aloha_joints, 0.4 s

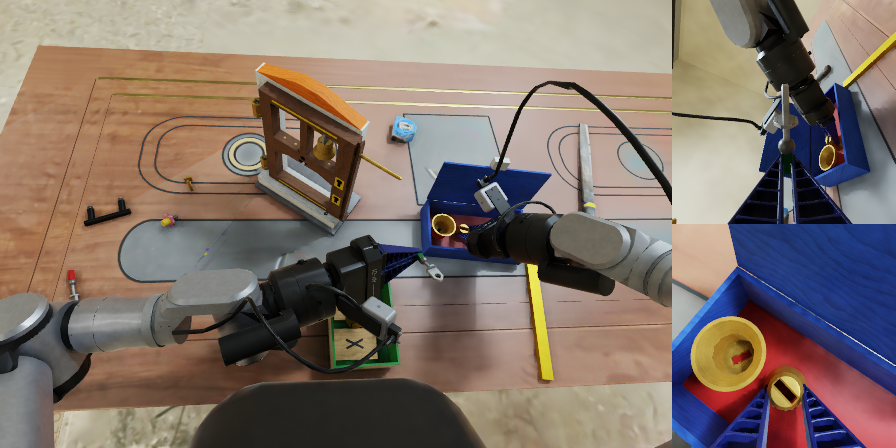R joints 59 -131 -34 -99 30 -17 43, 453 -363 28, 51 28 -81, 49 -87 0, 27. L joints -58 40 -62 -122 5 23 96, 339 -191 194, 29 -95 -8, -47 -7 -88, 8. Camera 141 -7 723, 43 -10 -90, -5 -99 9
[-1.016, 0.698, -1.081, -2.136, 0.083, 0.393, 1.683, 0.08, 1.035, -2.294, -0.585, -1.725, 0.516, -0.291, 0.754, 0.26]

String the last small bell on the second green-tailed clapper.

[-0.944, 0.692, -1.040, -2.107, 0.193, 0.341, 1.565, 0.00, 0.605, -2.206, -0.308, -1.833, 0.686, -0.418, 0.931, 0.00]
